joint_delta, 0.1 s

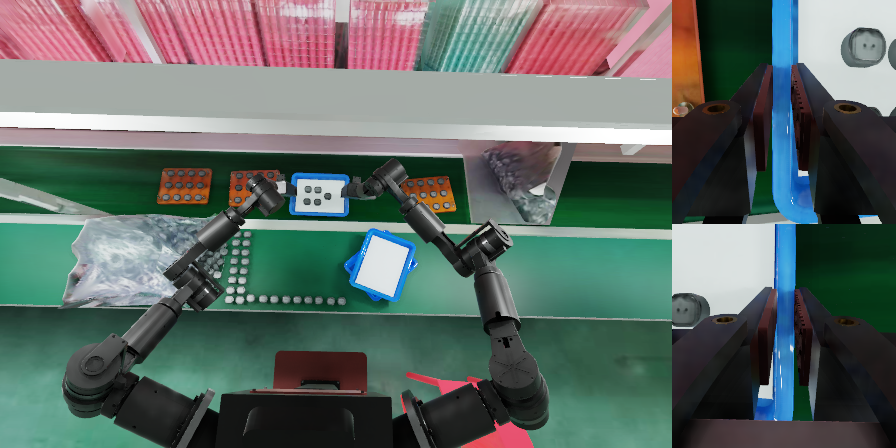R joints -31 72 59 -60 42 74 46, 675 -97 35, 38 16 -91, -2 -98 -18, 11. L joints 24 95 -69 -49 -22 79 -49, 677 115 33, 37 -17 -91, -1 -98 18, 11. Camera 47 -41 1286, 38 -1 -93, 2 -100 2

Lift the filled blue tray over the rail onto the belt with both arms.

R491509507509487491496489 L506504503511505484499489
